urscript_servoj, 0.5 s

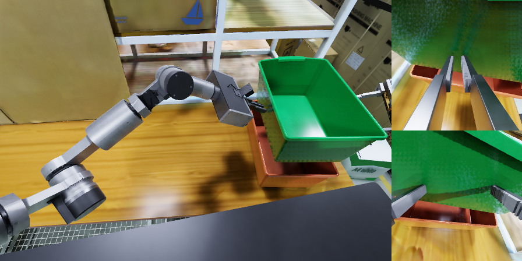R joints 122 -43 -49 -68 90 129 -90, 420 -496 262, 34 83 -43, 92 -20 34, 92. L joints -138 -124 143 -58 -48 54 29, 502 -277 251, 3 -87 -49, -100 -2 -2, 11. Torso joints 654. Base. Head -10 52. Camera 143 -10 655, 60 -11 -79, -18 -98 0
servoj([2.1245, -0.7563, -0.8515, -1.1930, 1.5638, 2.2593, -1.5773]) # right
rq_move(0) # right
servoj([-2.4104, -2.1558, 2.4925, -1.0054, -0.8431, 0.9341, 0.5014]) # left
rq_move(224) # left
set_torso([0.654])
set_base([0.000, 0.000, 0.0000])
set_head([-0.1743, 0.9074])

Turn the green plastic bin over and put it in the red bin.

servoj([2.0825, -0.7712, -0.8358, -1.2021, 1.5505, 2.2421, -1.6109]) # right
servoj([-2.3886, -2.1510, 2.5007, -1.0034, -0.8401, 0.9184, 0.5165]) # left
rq_move(221) # left
set_head([-0.1726, 0.9048])
